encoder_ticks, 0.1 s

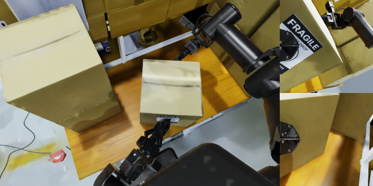R joints -57 -45 45 -60 -22 69 84, 484 -294 185, -5 71 -70, 40 -63 -67, 0. L joints 8 31 -51 -109 -23 -14 -3, 249 -145 183, 44 -90 -7, -79 -35 -50, 0. Camera 162 25 896, 34 -16 -93, -42 -91 0
1401,1541,2563,1361,1793,2831,3003,0,2141,2395,1473,812,1784,1894,2010,0

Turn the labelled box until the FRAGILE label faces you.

1323,1610,2657,1426,1837,2827,3055,0,2119,2368,1452,841,1723,1875,2039,0
